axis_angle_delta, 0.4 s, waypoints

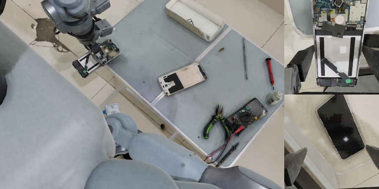R 141 -34 105, 2 11 -99, 82 -57 -4, 91. L 275 174 306, 7 -1 -100, -16 -99 0, 72. Camera 33 -239 1126, 28 24 -93, 66 -75 0

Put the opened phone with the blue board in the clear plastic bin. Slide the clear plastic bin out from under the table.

right position: 1.9 0.0 0.4; rotation: 0.12 -0.16 0.98 22.3; gripper: 9.0
left position: 0.0 -0.1 0.0; gripper: 5.8
